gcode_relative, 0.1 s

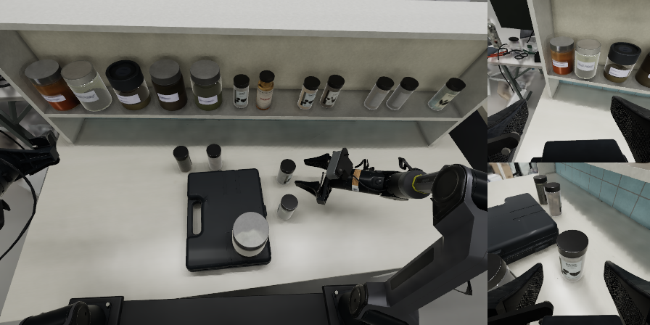R 339 -231 87, 43 78 -45, 88 -47 1, 70. L 298 373 308, 88 22 -41, 24 -97 0, 99. Camera 14 -21 694, 51 -5 -86, -5 -100 3

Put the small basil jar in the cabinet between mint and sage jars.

T1 G91 G1 X5.1 Y7.6 Z-3.4 A0.1 B0.5 C0.4 S69.7
T2 G91 G1 X0.0 Y0.0 Z0.0 A0.0 B0.0 C0.0 S99.6
